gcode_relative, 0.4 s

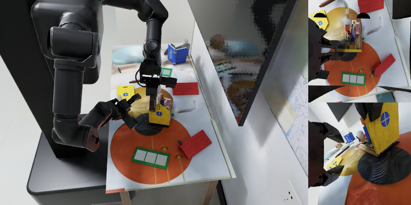R 173 68 64, 45 74 -50, -64 -12 -76, 96. L 267 -55 130, -1 -1 -100, -29 -96 1, 10. Camera 194 -895 1032, 7 70 -71, 100 -9 0

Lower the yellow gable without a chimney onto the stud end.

T1 G91 G1 X0.0 Y0.0 Z0.0 A0.0 B0.0 C0.0 S95.6
T2 G91 G1 X0.5 Y0.0 Z-4.0 A0.0 B0.1 C0.1 S0.0
